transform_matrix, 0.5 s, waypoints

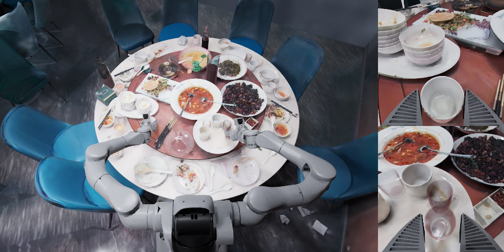R 574 -263 196, 60 12 -79, 19 -98 0, 67. L 722 268 106, 72 4 -69, 6 -100 0, 79. Camera -164 17 1430, 54 -1 -84, -3 -100 0
right matrix: 0.774 0.191 0.604 0.574 0.148 -0.982 0.121 -0.263 0.616 -0.004 -0.788 0.196; gripper: 0.067
left matrix: 0.693 0.058 0.719 0.722 0.039 -0.998 0.044 0.268 0.720 -0.003 -0.694 0.106; gripper: 0.079

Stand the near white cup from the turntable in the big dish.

right matrix: 0.781 0.163 0.604 0.566 0.124 -0.987 0.105 -0.270 0.613 -0.007 -0.790 0.232
left matrix: 0.693 0.016 0.721 0.722 0.014 -1.000 0.009 0.259 0.721 0.004 -0.693 0.151; gripper: 0.073
